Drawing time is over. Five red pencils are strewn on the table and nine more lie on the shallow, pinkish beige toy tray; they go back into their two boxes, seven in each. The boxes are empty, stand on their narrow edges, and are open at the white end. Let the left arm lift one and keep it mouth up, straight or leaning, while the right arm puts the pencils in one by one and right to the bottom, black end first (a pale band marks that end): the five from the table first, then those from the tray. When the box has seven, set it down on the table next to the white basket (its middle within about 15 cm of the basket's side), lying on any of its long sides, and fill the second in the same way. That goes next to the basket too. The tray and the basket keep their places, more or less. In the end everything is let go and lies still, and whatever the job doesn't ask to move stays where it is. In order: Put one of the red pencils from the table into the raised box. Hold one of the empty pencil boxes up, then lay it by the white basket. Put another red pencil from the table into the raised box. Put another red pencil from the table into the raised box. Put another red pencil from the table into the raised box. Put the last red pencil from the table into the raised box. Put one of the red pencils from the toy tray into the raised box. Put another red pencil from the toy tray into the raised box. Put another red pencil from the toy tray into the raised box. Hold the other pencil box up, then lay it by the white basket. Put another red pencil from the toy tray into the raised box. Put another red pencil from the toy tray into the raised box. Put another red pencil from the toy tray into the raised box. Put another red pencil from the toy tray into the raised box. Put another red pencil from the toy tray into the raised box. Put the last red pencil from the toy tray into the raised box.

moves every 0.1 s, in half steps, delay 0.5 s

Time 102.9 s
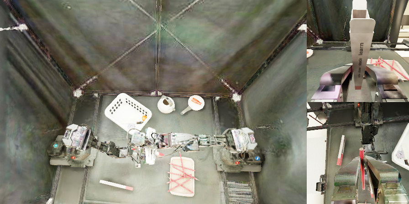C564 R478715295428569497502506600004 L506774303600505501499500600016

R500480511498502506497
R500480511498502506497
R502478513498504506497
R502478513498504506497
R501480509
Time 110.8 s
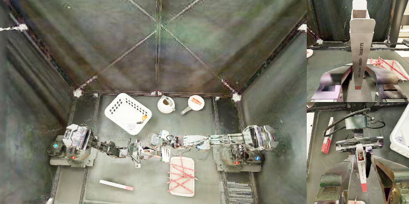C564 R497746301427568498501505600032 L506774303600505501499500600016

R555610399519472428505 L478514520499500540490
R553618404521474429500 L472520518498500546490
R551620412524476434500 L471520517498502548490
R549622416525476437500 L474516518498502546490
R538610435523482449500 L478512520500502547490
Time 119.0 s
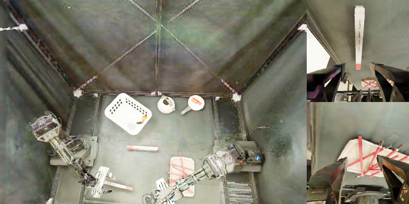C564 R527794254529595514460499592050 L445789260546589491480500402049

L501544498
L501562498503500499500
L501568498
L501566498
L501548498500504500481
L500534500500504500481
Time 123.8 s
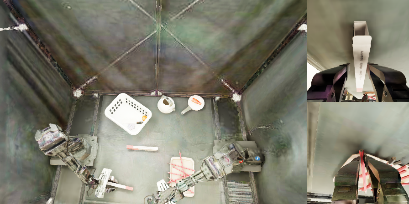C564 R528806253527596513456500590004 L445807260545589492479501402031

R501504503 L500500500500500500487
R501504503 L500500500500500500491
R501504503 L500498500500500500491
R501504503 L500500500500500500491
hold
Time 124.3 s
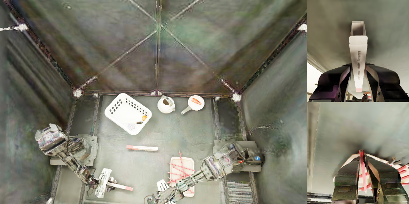C564 R528806253527596513456500590004 L445807260545589492479502402017

hold
L500486500
L500476500
L503450499496496499490
L507430498492492499490
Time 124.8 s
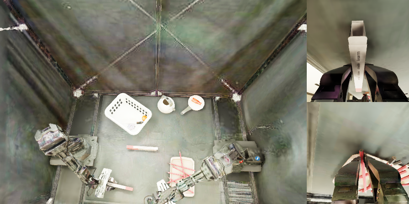C564 R528806253526596513456500590004 L445807260545589492479501402016

L518424502477476500490
L529430508461460503490
R501502503 L545448518447442505490
L551462523437432503490
R503490503 L554472528434430502490
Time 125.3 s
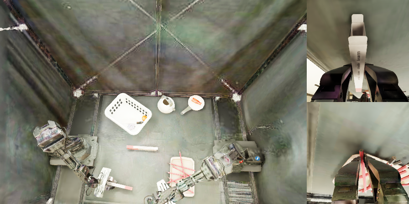C564 R528806253526596513456500590004 L445802261545589492479502402016

R501478503 L552478531434430502490
R492446510498502506497 L552478531434432502490
R480414514495506513497 L552478531434432500490
R456378527488512528497 L552478531436436501490
R440362542485518537497 L553476530437438499490
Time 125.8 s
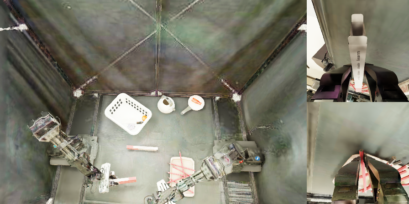C564 R528806253526596513456500590004 L452791264547586480516470406016

R430354554483524547497 L554478532437440499490
R424352558482524551497 L554480534437440499490
R423352560483524553497 L555480537437442497490
R423350560483524553497 L557480537434444495490
R422350559485522554497 L560482540430442494490
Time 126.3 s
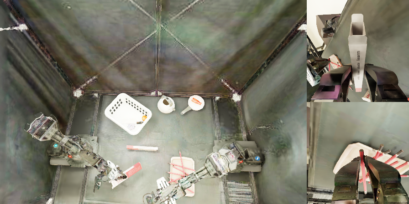C564 R525794256520598509459500591004 L463787272560574469556434451016

R419348560484522556497 L563482544428442493490
R416346561486522557498 L567482545425442490490
R413344565486522557497 L570482548424442488490
R413346566489522555498 L573480552425446484490
R411344570491522556498 L577472551425448478490
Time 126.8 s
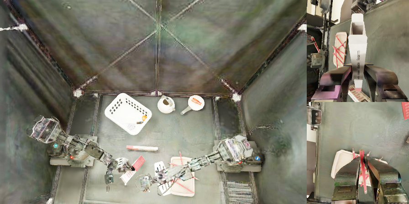C564 R509766268486599497476500597004 L475783280575558468564425516016

R414346569491522556498 L579472554429450473490
R416346570492520557498 L577472553430454471490
R426372569493518549498 L571472551437460469490
R435400568495514543498 L565472549444466467490
R453446560496510530498 L551476535459476471490
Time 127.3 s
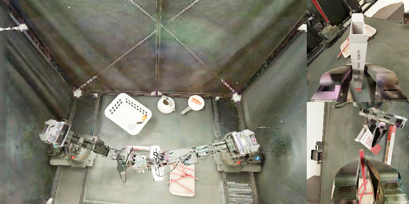C564 R491740281450587494491502600004 L488782290590537478539450577016

R469478551499506521498 L536478525472484477490
R485498537500504513498 L522480514486490485490
R493506525500502506498 L514482509495496490490
R497496514 L509482503498498493490
R501486509 L508486503
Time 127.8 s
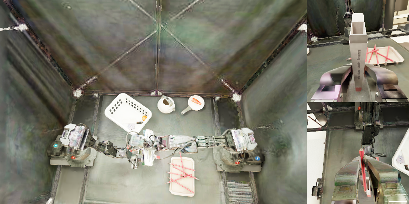C564 R475717295424566498502505600004 L502780300599513496505491599016

R502482507 L506484500
R502482505 L506486500
R502480505 L506486502
R502478505 L504490501
R502480505 L502494501
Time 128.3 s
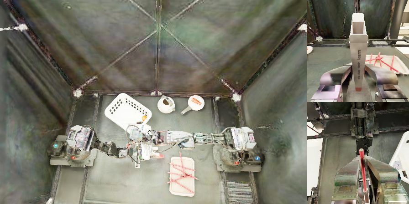C564 R472720301421562499504506600004 L505779303600507501499499600016

R501482503 L500496500
R501486503 L500496500
R500488500 L500496500
R500492500
R500492500
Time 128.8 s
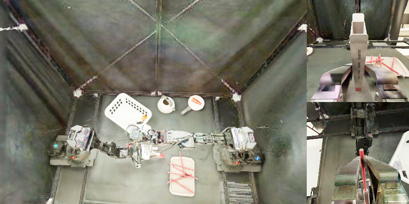C564 R472719301421561499504506600004 L505778303600506501499500600016

hold
hold
hold
hold
hold
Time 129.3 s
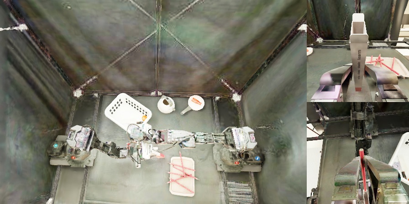C564 R472718301420560500504506600004 L506778303600505501499500600016

hold
R502504501
R504510501
R508516501
R513530498
R515536499
R515538499
R515538499
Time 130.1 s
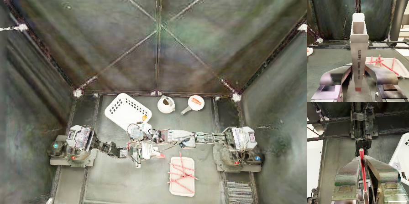C564 R472717302420560500504506600004 L506777303600505501499500600016

R515538499
R515544499
R515550499
R523568500
R530582500500500500498
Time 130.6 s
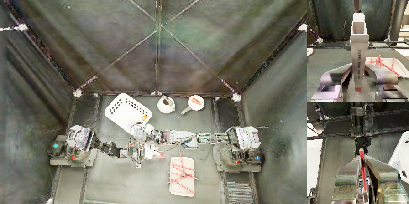C564 R475721302419559499504506600004 L506777303600505501499500600016

R537600503499500504498
R541610504498500506498
R545614503498500506498
R545616503496502505498
R535594502
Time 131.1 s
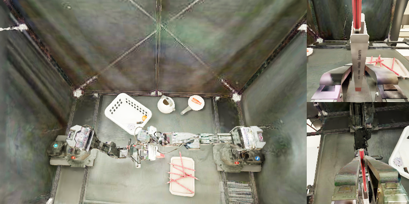C564 R479730302419559499504506600004 L506777303600505501499500600016

R527572501
R516544502500500500528
R510530501501500498528
R506520500499500497519
R506520500
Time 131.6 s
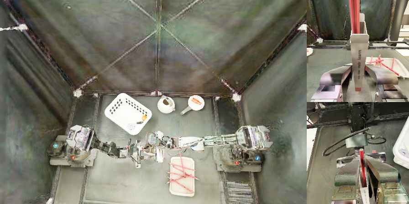C564 R487750302416554499503508600004 L506777303600505501499500600016

R506520500
R506522500
R504516501
R503512499
R503508499
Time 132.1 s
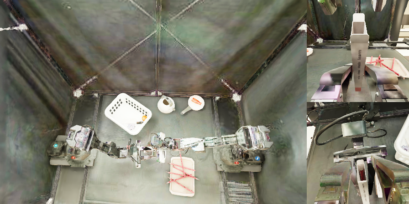C564 R489754302415552498503508600030 L506777303600505501499500600016

R500508500
R500504500
R500504500
R500504500
hold
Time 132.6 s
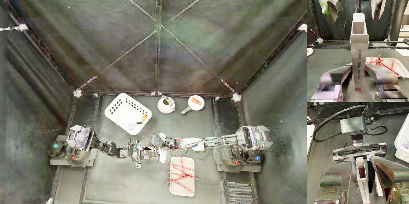C564 R490756303415553498503509600030 L506777303600505501499500600016

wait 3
R506492500
R515480501
R537462496505496498500
R555450494510494495500
R574468482524480487506
R586494467538466477506
R597528450551448469509
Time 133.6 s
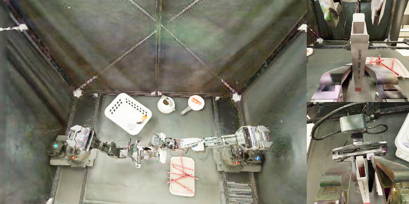C564 R491757302416554498503508600030 L506777303600505501499500600016

R602550441558436463506
R602562441559428459508
R599566444557426459506
R595568447553426459506
R595570449549426458500
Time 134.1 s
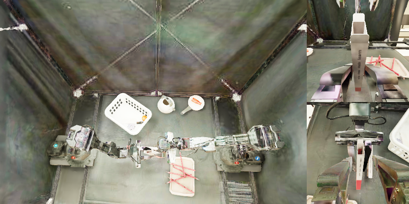C564 R504753301423563497489491599037 L506777303600505501499500600016

R591572452545424457500
R588574455544422454500
R586576456543422452500
R582580459542424449500
R565576468533440455500
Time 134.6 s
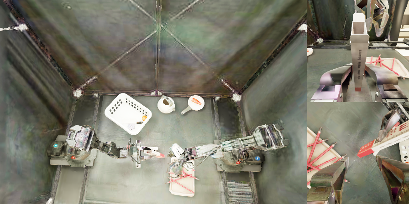C564 R526767290449586494433464565048 L506777303600505501499500600016

R547570476525456460500
R524552487516476474500
R510534491510488483500
R500516494505494493500
R500504494
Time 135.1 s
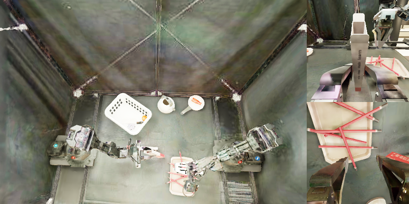C564 R544783281484599505401483504049 L506777303600505501499500600016

R498498493
R500498494
R500498494
R500498494
R499496496
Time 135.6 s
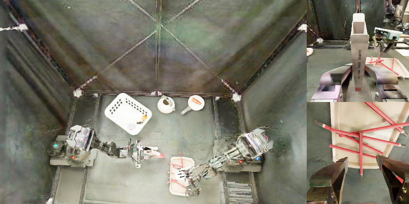C564 R549793280499599513401500489049 L506777303600505501499500600016

R499498497
hold
hold
hold
hold
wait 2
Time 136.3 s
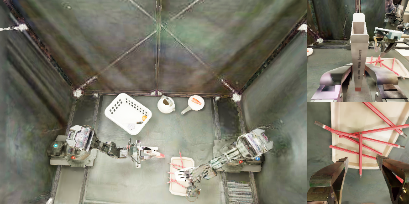C564 R548793279499599513401500487049 L506777303600505501499500600016

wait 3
R500504500
R502508501
R506520502499502497487
R508530503499502497487
R511540506499502496485
R511544506499502496491
R508542507501502498495
R506538506
R506528506
R506522506
R506512506
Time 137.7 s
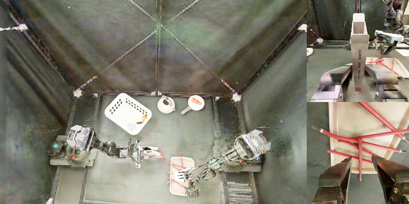C564 R548797278499599512401501487031 L506777303600505501499500600016

R507508509
R507506509
R507506509
R508506507
R508506507
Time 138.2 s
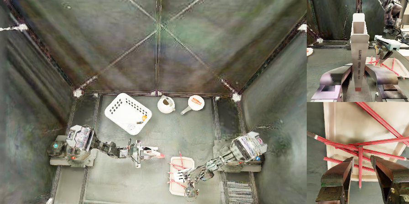C564 R548802278499599512401500486028 L506777303600505501499500600016

R506506506
R504502506
hold
hold
hold
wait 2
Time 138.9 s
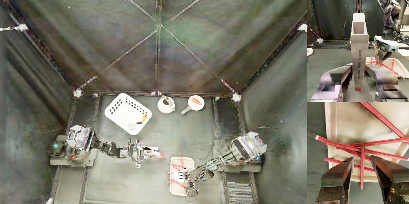C564 R549803278499599512401501487028 L506777303600505501499500600016

hold
hold
R500500500501500498472
R500500500500500500472
R499500497500500500486
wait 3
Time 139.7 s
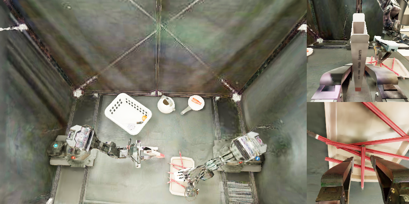C564 R549804279500599512401501487021 L506777303600505501499500600016

R499488497
R497478497
R485446499495508507497
R472420501493516514497
R449396507486534527497
R431384514481548536497
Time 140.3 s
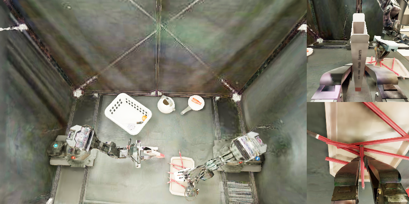C564 R549803279500599513401502488004 L506777303600505501499500600016

R415374518474558542497
R408372520473562546497
R403372521471564545497
R401370522469562544497
R399368521467558544497
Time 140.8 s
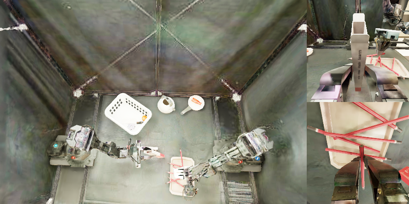C564 R545790280493599509400493502004 L506777303600505501499500600016

R400368524466558543497
R396368524462556540497
R393368526461556539497
R391376527459556538497
R389380526457554536497
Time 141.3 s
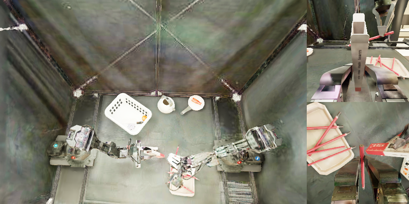C564 R526765284464593500420469552004 L506777303600505501499500600016

R387380525457550538497
R390380529455548537497
R402400531461540533497
R415420536466532530497
R440462536477520522497
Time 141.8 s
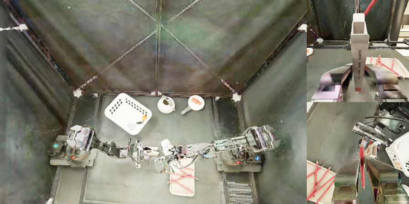C564 R504740290439579497462474588004 L506777303600505501499500600016

R461488537486512516497
R478502531493506508497
R487510523498502506497
R495508513
R496500505
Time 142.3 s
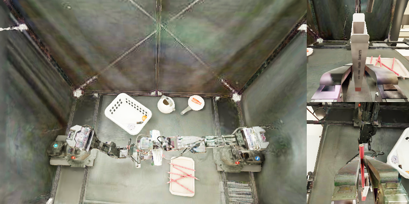C564 R483722296423564498496498600004 L506777303600505501499500600016

R499494504
R499494502
R499494502
R499492504
R499494502
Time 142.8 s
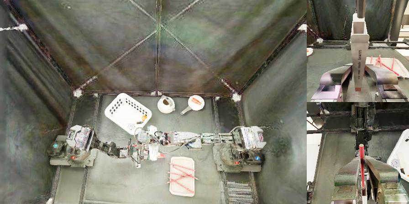C564 R479723301420560499500502600004 L506777303600505501499500600016

R499494502
R499496502
R501496503
R500496500
R500494500
R501496498
R501496498
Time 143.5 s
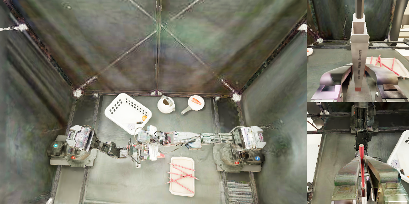C564 R479723301420559499500502600004 L506777303600505501499500600016

R501496498
R501496498
R500496500
hold
R500500500
R502502501
R504510499
R506518500498502499497
R508524501
R511526500
R513532498
R517538500
R520558499496502499497
R525574496
R527590497
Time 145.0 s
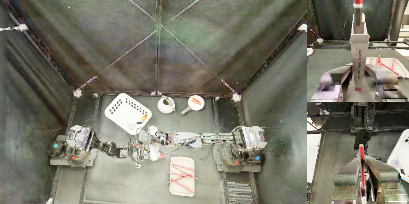C564 R480725301419559499500502600004 L506777303600505501499500600016

R527598497
R525602494501500498497
R525600494
R520578492
R514560490
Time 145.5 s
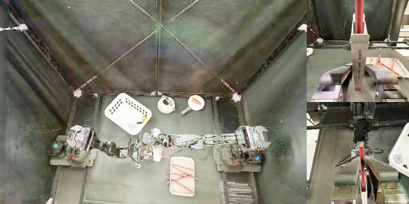C564 R484736301419559499501503600004 L506777303600505501499500600016

R508540488501498496527
R506528489501498496527
R503522491499498496519
R503522491
R503522492
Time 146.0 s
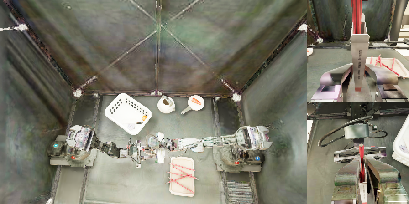C564 R489753302419558500502503600004 L506777303600505501499500600016

R503520492
R502518494
R502510494
R501506496
hold
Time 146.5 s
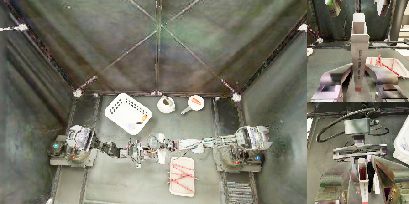C564 R489755301418558500501503600030 L506777303600505501499500600016

hold
hold
hold
hold
hold
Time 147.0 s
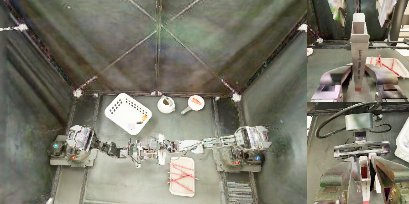C564 R490757300419559499501503600030 L506777303600505501499500600016

R508490501
R515480501
R539464497505496498500
R560452494510492497500
R588472487524478494500
R605500478536466489500
R620536468548452483507
R628560463556442480507
R620568466558436480506
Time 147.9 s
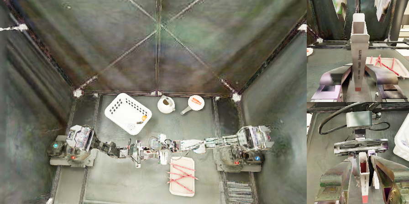C564 R494755301421561499500501600030 L506777303600505501499500600016

R611566469560434481500
R588558478561432484500
R573552479560428485500
R562548486560426485505
R557546489560424487505
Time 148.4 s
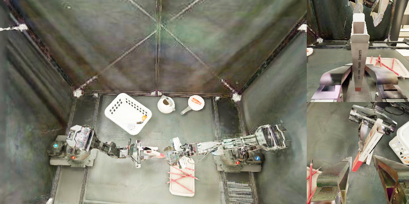C564 R518759295429570496464469588037 L506777303600505501499500600016

R556544486558422487505
R555546488557420484500
R555544488557418484500
R557546489555418483500
R558546487553416483505
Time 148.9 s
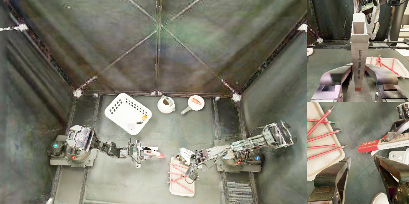C564 R535770290440580495423444531042 L506777303600505501499500600016

R557548489554412481505
R555550490550414480505
R552554491549418477500
R544562495539436474500
R537566498533450472500
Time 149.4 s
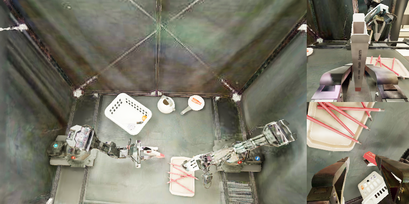C564 R546778287451587496424456453046 L506777303600505501499500600016

R524556504522474474500
R516546503516488478500
R508526503508496488500
R502510501504498495500
hold
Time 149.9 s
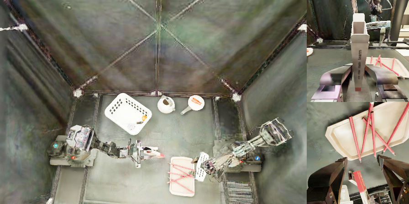C564 R556788284465594502466489407052 L506777303600505501499500600016

hold
hold
hold
hold
hold
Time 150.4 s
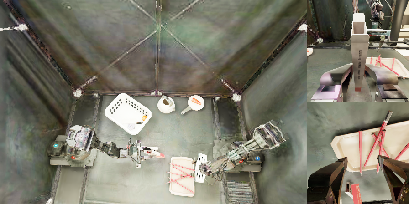C564 R558795285475597507473500404052 L506777303600505501499500600016

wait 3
R502506501501500498476
R502512501501500498476
R502512501501500498486
R504514501
R506518502
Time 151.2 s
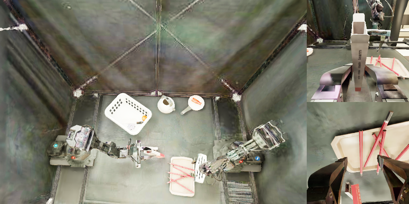C564 R558795285476597507473501404052 L506777303600505501499500600016

R508516503
R511518506
R513522505
R513520505
R513520505
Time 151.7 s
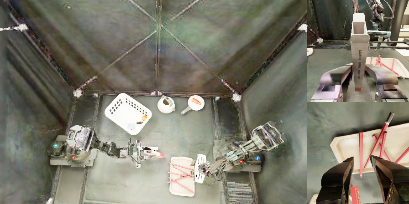C564 R558797285476597508474501403028 L506777303600505501499500600016

R513522505501500496500
R513520505
R511520504
R509520503
R511522504
